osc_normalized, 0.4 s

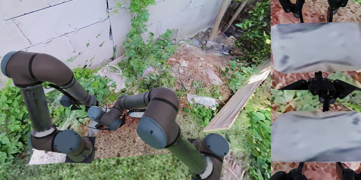R 211 259 36, 17 -3 -99, 75 -64 15, 64. L 311 350 14, -28 -45 -85, -65 74 -18, 0. Camera -194 9 1123, 54 3 -84, 3 -100 -2

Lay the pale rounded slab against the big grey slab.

[0.005, 0.023, 0.149, 0.000, 0.000, 0.000, -0.47, 0.002, 0.021, 0.149, 0.000, 0.000, 0.000, 1.00]
